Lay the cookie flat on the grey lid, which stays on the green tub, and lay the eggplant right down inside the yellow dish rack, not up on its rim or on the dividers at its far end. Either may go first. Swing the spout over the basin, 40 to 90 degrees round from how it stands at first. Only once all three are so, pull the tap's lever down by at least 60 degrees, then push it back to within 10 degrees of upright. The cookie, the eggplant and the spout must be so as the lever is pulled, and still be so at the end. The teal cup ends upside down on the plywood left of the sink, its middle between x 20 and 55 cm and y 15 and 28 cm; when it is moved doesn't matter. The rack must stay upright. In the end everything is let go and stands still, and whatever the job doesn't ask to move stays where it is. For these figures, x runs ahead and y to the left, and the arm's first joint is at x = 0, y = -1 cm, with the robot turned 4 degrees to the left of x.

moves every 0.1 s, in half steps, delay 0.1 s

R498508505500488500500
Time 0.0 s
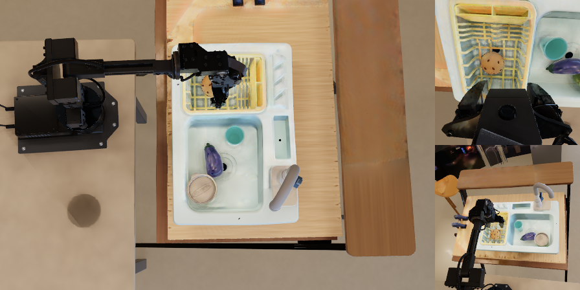C581 R500776322496600501494499600056

R498510505501478497500
R497536520500458496500
R493560538500438496500
R490556537500432496500
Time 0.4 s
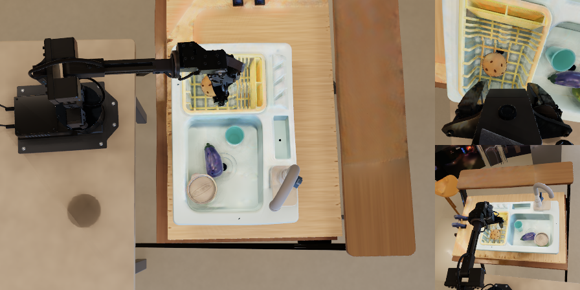C581 R500781325498600501473498596056

R493546529501432497500
R498526513500444496500
R499514503501454497500
R504510498500472496500
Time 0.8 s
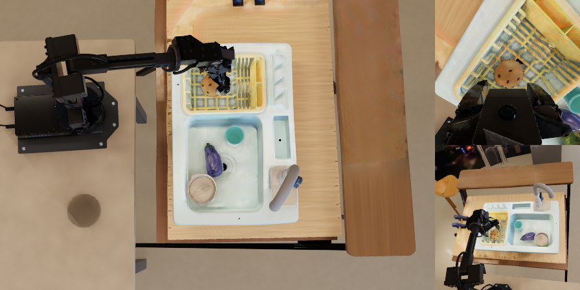C581 R498790331499600501433499574056

R503514496499488498500
R501508497499494498500
R503500496
R504496495
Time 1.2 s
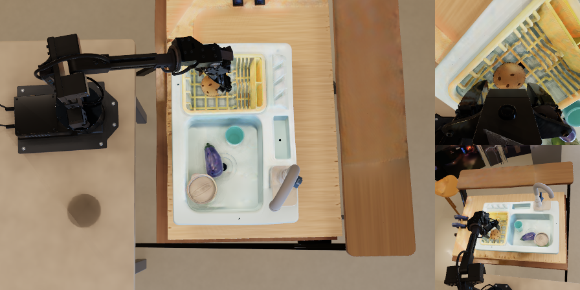C581 R498792332500600502426499567056

R503496494
R504496495
R503496496
R500496496
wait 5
R500514500
R498528501
R496538500
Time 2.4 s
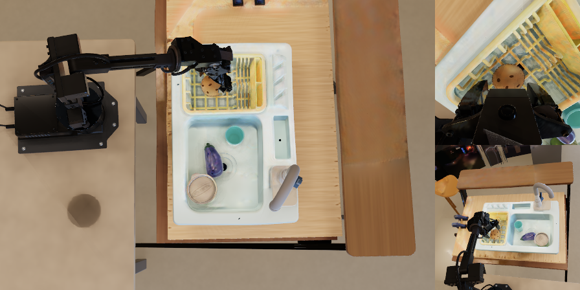C581 R499793332501600501426500567056

R497544499
R497536499
R497524499
R498512501
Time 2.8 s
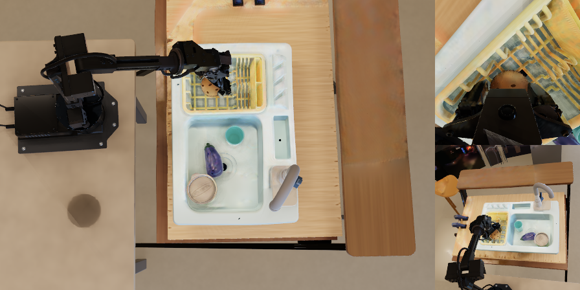C581 R498800332502600501426500567056

R498504501
hold
hold
R500502500501500502460
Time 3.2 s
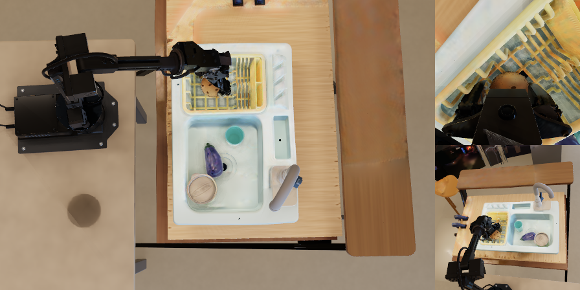C581 R498801332502600501426500567056

R499502498499500503460
R498502501499502503460
R498502501501500502460
R500500500500500500460
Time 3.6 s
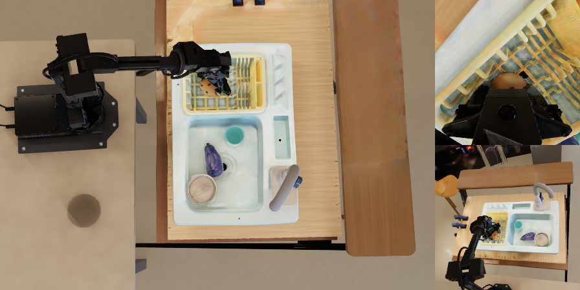C581 R498801332501600501425500566042

hold
R500480500
R500460500
R501426497502524499490
R502402495501546497490
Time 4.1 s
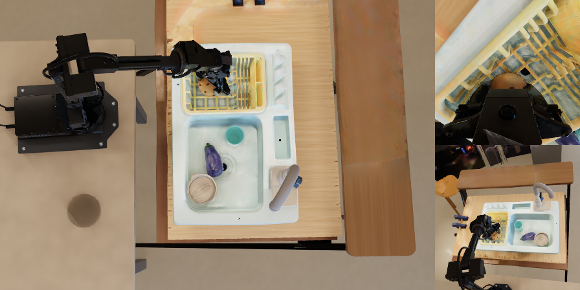C581 R497798331497600500427497568041

R501414456501554493490
R496440420500556496490
R492468388501562497490
R492482375500558496490
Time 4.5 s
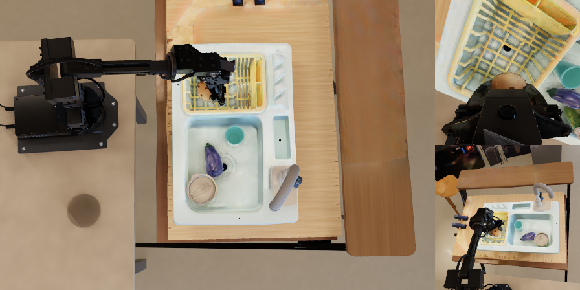C581 R497786325497600501451498587041

R489490370501560497490
R487494371501562497490
R487496371500560500490
R487498371500556500490
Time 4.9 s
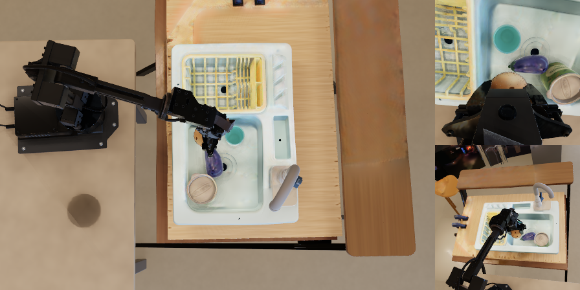C581 R496783296501600499493501600041

R487510382503558501490
R488520393503562501490
R492532439503548501490
R498544479502532499490
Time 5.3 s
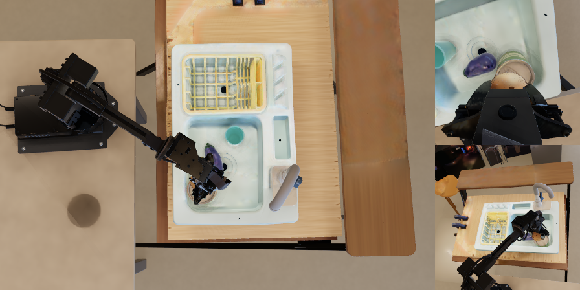C581 R494785273500600499533501595041

R504530498501516497490
R500520504
R504508503
R504502503
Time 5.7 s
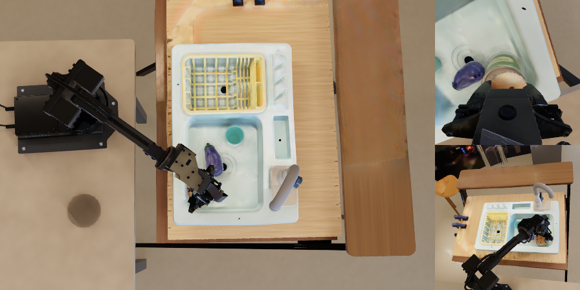C581 R493790271500600498543502590041

R502502504
hold
R504500503
R504500503
hold
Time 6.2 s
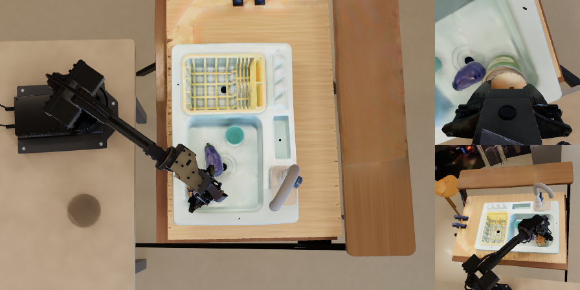C581 R493790271500600499543501590041

hold
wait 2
R500498500500500500515
R500498500500498500515
R500500500500500500512
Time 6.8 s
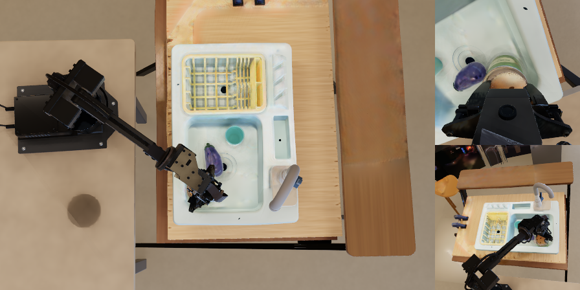C581 R493790271500600499544501590048

hold
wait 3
R500482500
R500462500
R502454508499512498500
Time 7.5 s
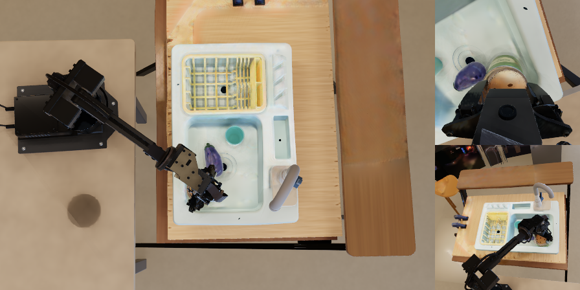C581 R493790271500600500544500590055

R505454513496526497500
R509464534493546495500
R514478547489562492500
R517490557487562493500
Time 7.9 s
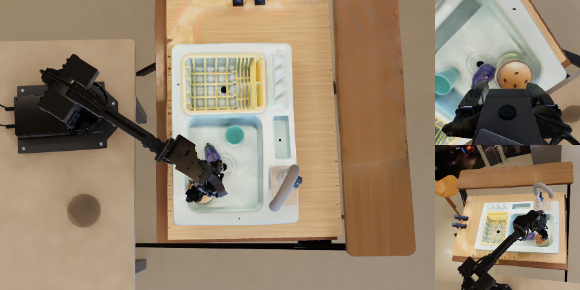C581 R495783275502600498569500572055

R517498557488562495500
R516508551488554495500
R512518539488548495500
R507538521495524498500
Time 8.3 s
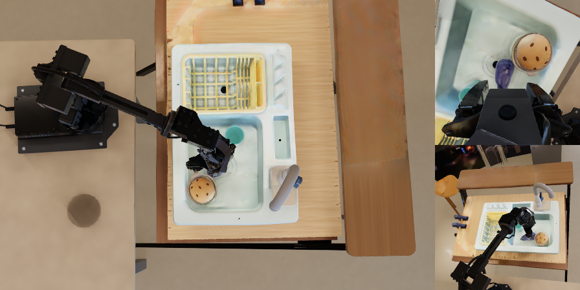C581 R498783285502599489595501532055

R503550505
R499544498
R496534497
R497518495
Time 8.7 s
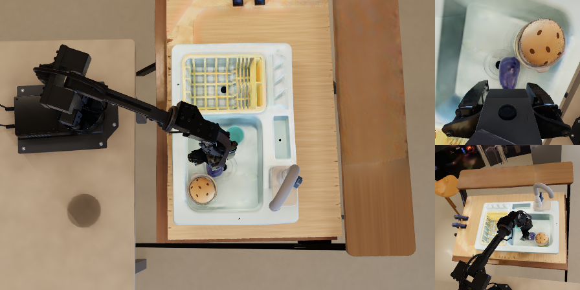C581 R499790288505599488597499526055

R497506495
R498504496
R498502496
R498502496
R498504496
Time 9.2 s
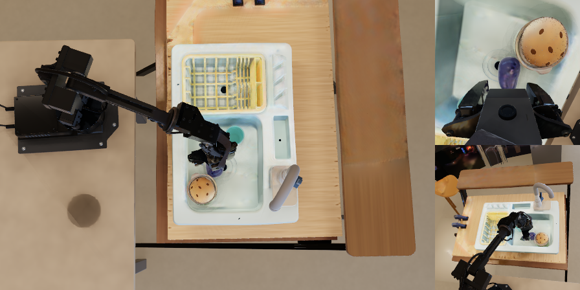C581 R499791288504599488597499526055

hold
hold
hold
hold
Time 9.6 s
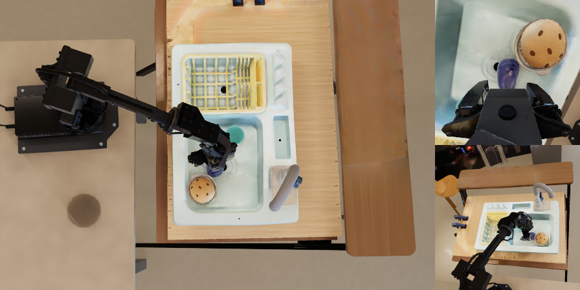C581 R498792287504599487597500526055

R502512499501502506500
R503526501503504514500
R503540501504502512500
R503544496501500506500
R500540496
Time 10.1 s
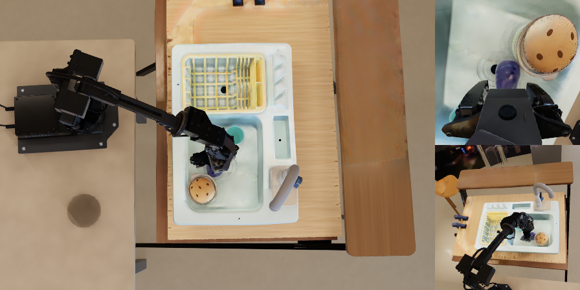C581 R499797287498599488597505525055

R498536496
R498524496
R498516496
R499506498
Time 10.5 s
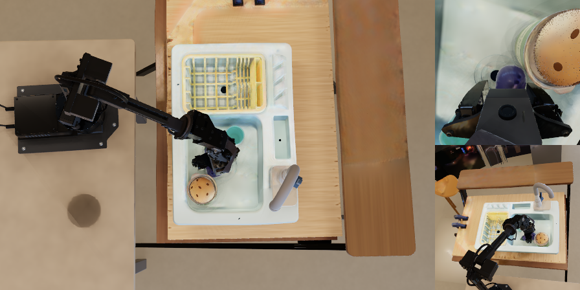C581 R499803287497599488597506525055

hold
hold
hold
R499502498500500500460
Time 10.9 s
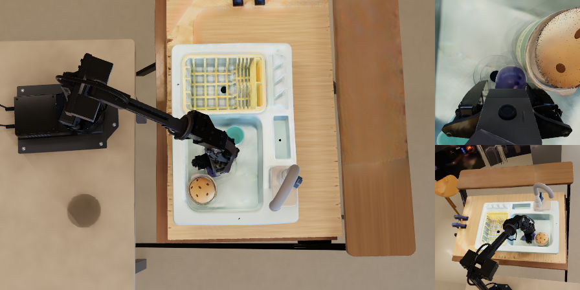C581 R499804287497599488597506525055

R499500498500500500460
R500498500500500500460
R500500500500500500465
R500498500500500500466
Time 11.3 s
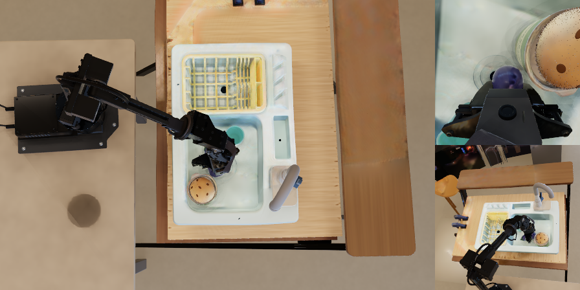C581 R499804287497599488597506526035

R500500500500500500466
R501480502
R502460504
R501424506
R507392508
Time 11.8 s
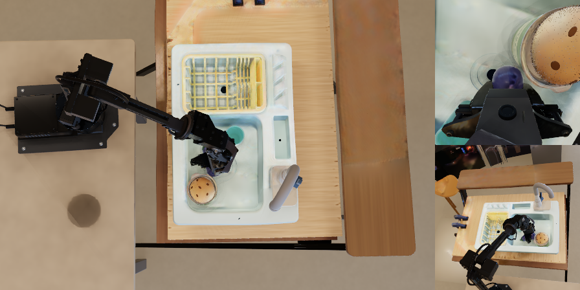C581 R498802287493599489596510525035

R509398529501486493490
R506424554503470494490
R504456588503448494490
R505478615505432493490
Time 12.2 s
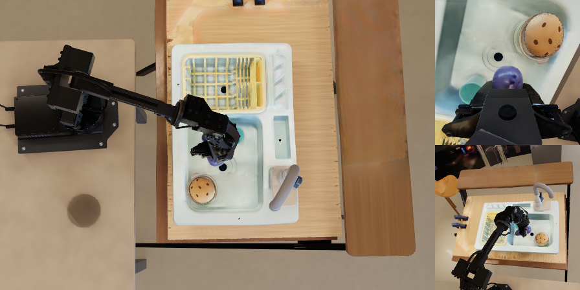C581 R499785293496599487593508537035

R502490631508424493490
R502494631508424493490
R503506614507430492490
R502520601505438493490
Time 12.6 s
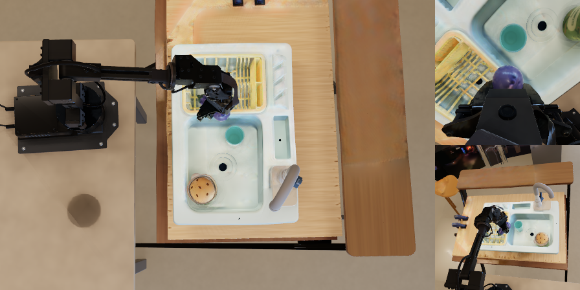C581 R500784313504599490567505574035

R497556563504466498490
R496586531504488500490
R495576512
R495554507
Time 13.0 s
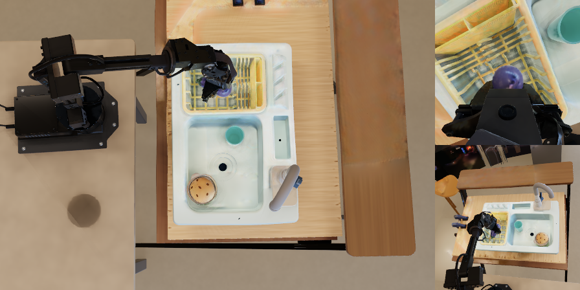C581 R501793327512599495543499590035

R500528504
R497516504
R500508504
R499504503
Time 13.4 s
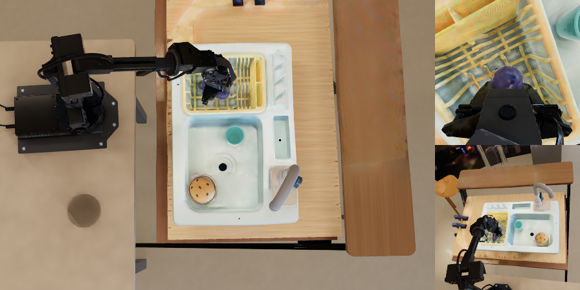C581 R500800328511599495542500591035

hold
hold
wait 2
R499500503502502499522
R501500502500500500522
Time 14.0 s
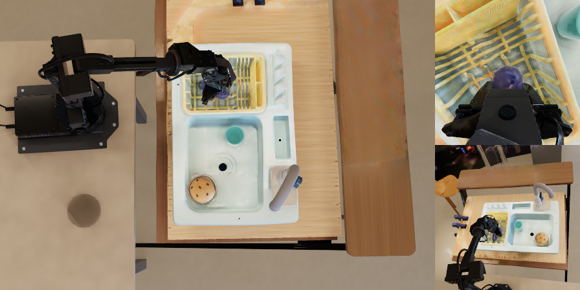C581 R500801328510599495542500591036

R501498502500500500518
hold
hold
hold
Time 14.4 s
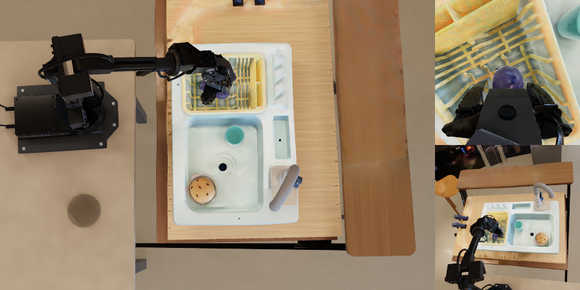C581 R500801328511599495542500591055

hold
R499480498
R499462498
R500430500511524508500
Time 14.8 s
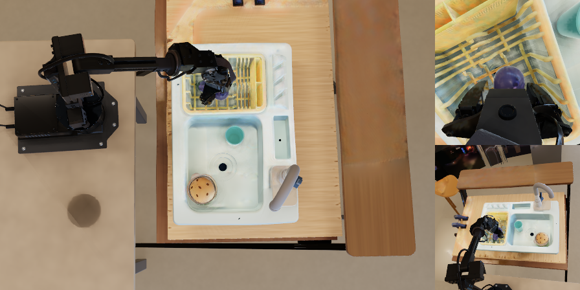C581 R500800328509600495543501590055

R501406502524548514500
R514420475528558514500
R522444447527560517500
R530470413524560519500
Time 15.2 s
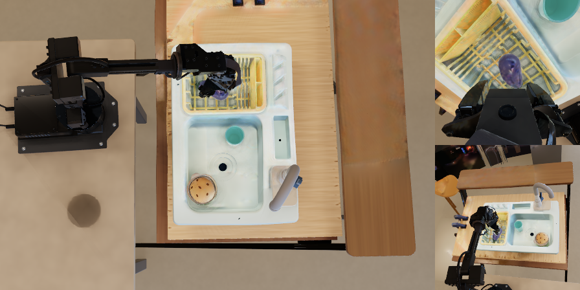C581 R500787328499600508564494577055

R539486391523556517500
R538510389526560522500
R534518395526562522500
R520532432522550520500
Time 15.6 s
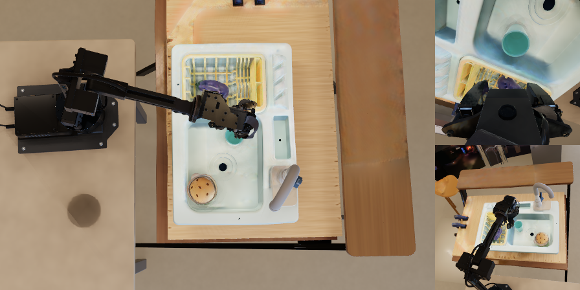C581 R508781308495595530592493538055

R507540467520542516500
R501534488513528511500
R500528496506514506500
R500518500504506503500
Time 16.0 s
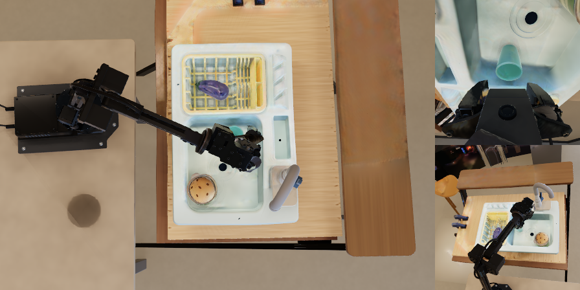C581 R510787300496591542599499512055

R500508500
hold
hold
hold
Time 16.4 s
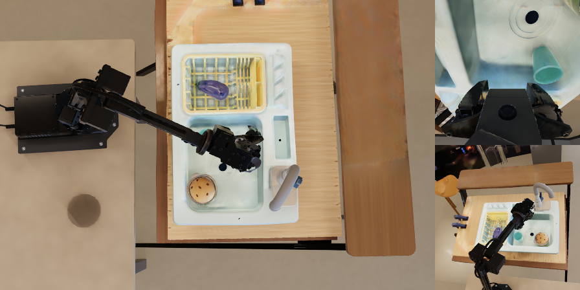C581 R510788301496590543599499511055

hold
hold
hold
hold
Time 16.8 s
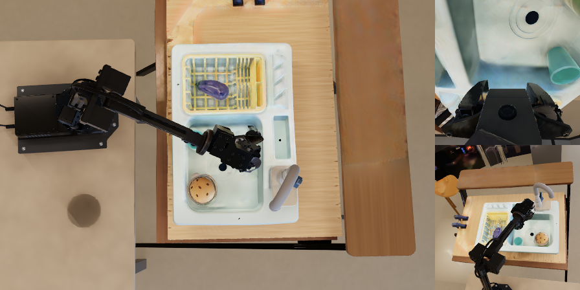C581 R510789301496590543599499511055

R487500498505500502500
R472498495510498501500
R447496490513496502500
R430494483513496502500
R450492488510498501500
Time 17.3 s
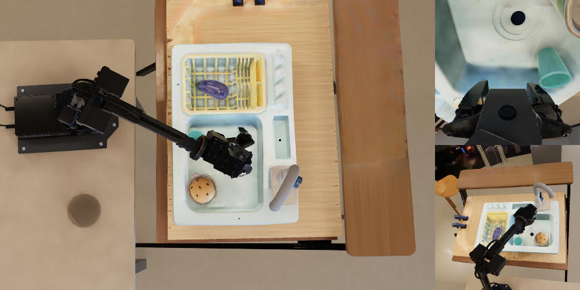C581 R503792300492586550599502512055

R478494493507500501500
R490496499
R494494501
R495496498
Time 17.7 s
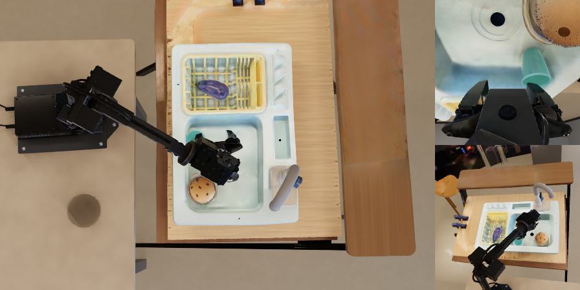C581 R499792299492584553599502512055

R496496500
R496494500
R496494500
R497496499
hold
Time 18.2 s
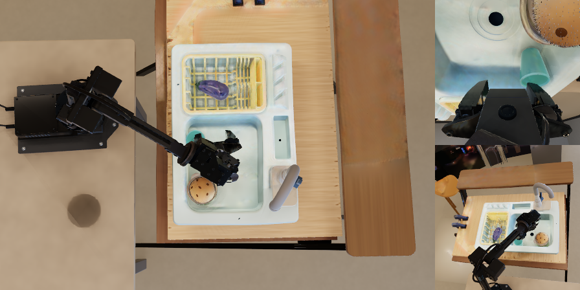C581 R498791299491584553599503512055

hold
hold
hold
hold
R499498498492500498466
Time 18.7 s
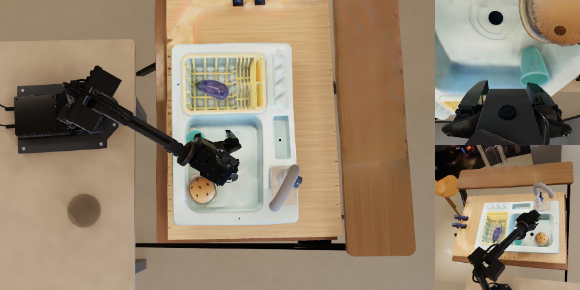C581 R498791299491584554599503512055

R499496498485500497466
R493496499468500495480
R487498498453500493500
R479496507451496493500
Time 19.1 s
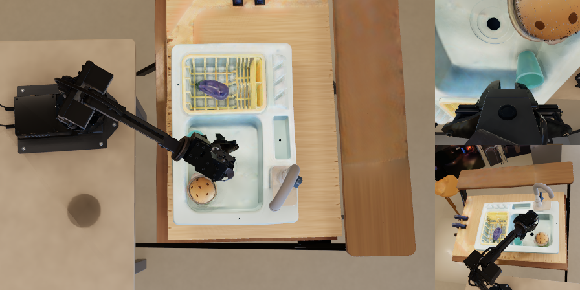C581 R497790297494591542599501511022

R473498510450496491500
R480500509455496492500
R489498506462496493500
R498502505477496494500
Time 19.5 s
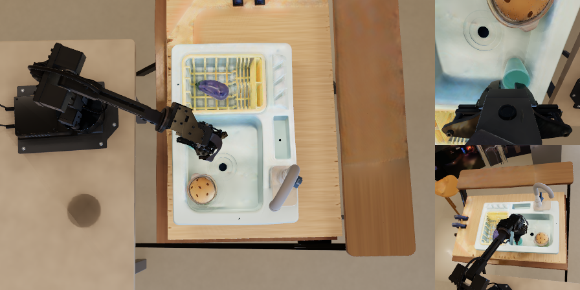C581 R492790298497599514599502511022

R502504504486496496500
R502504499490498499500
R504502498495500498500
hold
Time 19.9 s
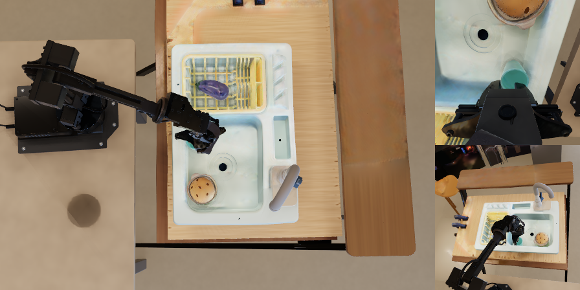C581 R491790299498600503599502512022

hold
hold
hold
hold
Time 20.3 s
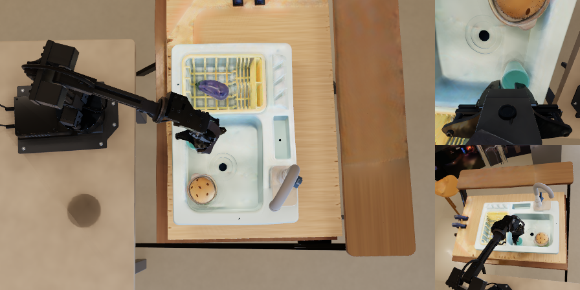C581 R492790299499600502599501512022

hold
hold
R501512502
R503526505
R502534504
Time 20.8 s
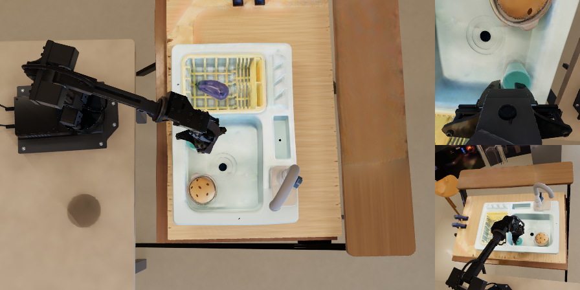C581 R492791299500600501599499512022

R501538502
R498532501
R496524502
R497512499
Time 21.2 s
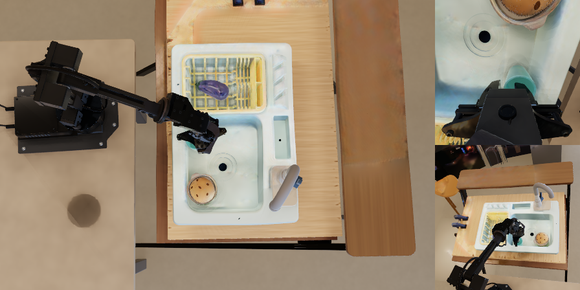C581 R493796299502600500599498512022

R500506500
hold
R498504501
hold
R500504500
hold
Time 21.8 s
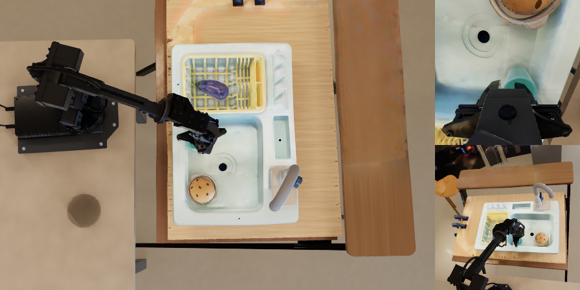C581 R492797299501600500599499512022

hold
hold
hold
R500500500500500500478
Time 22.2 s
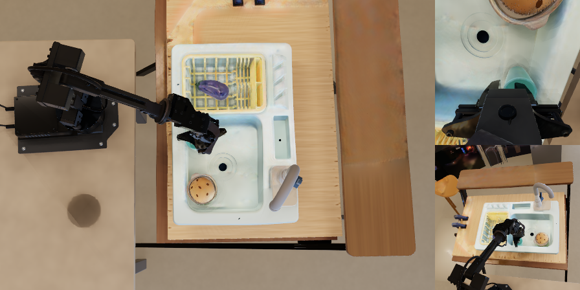C581 R492797299501600501599499512022

R500500500500500500478
R498500501500500500491
R496502502501500502493
R497500499501500502493
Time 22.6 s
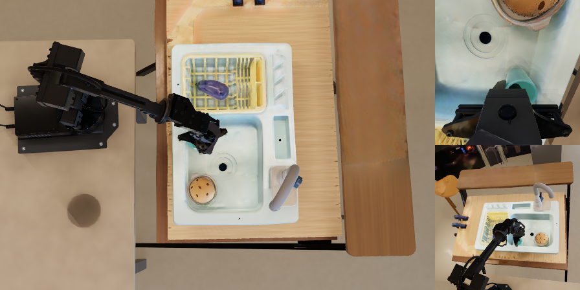C581 R493797299502600500599498512008

R498502501500500500493
R500480500
R503460501
R507420501490488490493
R509390500479478477494
R510394531469470464494
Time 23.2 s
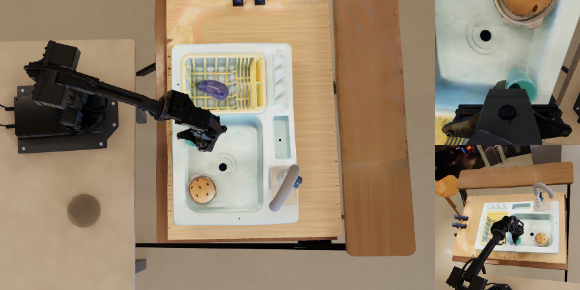C581 R493789299502600497599499516007

R506414562466464462494
R500450602469462464494
R499474625471464463494
R497486638471460468494
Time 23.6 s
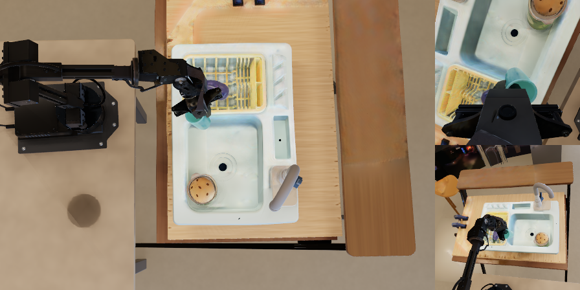C581 R494776312526593476591484538007

R496488641473456467494
R492492641472458470494
R489496640470458470494
R489500640469460471494
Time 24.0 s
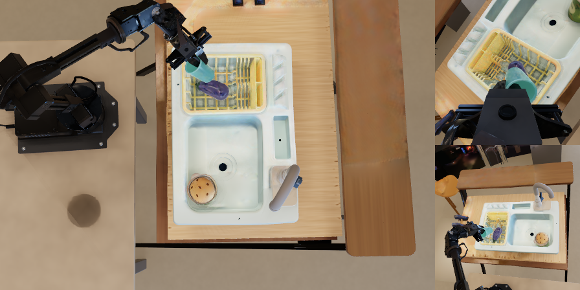C581 R493772337555577468573474562007

R488502638469462471494
R490514633468462470494
R489528624465460469494
R490566592462462468494
